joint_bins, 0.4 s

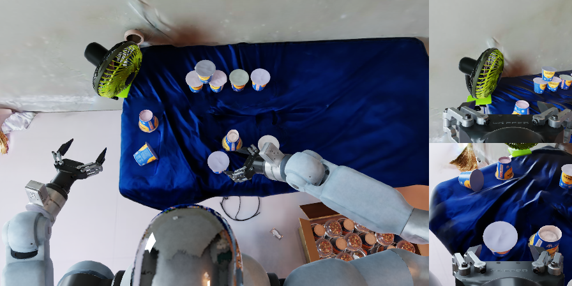R joints 12 18 -63 124 67 -31 -4, 407 -85 92, 35 59 -73, 86 -51 1, 82. L joints 96 -62 -71 -134 -40 34 23, 415 328 209, 91 -26 -31, -27 -96 2, 104. Camera -3 -31 1159, 41 0 -91, 1 -100 0

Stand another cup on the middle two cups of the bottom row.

138 130 112 129 129 130 133 203 128 128 128 128 128 128 128 255
